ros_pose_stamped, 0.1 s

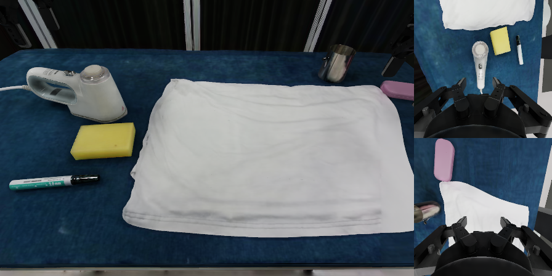R 430 -361 118, 0 0 -100, -100 -1 0, 85. L 503 284 174, 0 0 -100, -99 17 0, 66. Camera 98 -21 338, 68 0 -73, 1 -100 1
right_pose: {position: {x: 0.4303, y: -0.3609, z: 0.1179}, orientation: {x: 0.711, y: -0.703, z: 0.000, w: 0.002}}
right_gripper: {position: 0.0850}
left_pose: {position: {x: 0.5034, y: 0.2836, z: 0.1741}, orientation: {x: 0.644, y: -0.765, z: 0.002, w: 0.001}}
left_gripper: {position: 0.0661}

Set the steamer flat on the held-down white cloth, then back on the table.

right_pose: {position: {x: 0.4304, y: -0.3610, z: 0.1180}, orientation: {x: 0.711, y: -0.703, z: 0.000, w: 0.003}}
left_pose: {position: {x: 0.5044, y: 0.2849, z: 0.1747}, orientation: {x: 0.645, y: -0.764, z: 0.000, w: 0.000}}
left_gripper: {position: 0.0657}
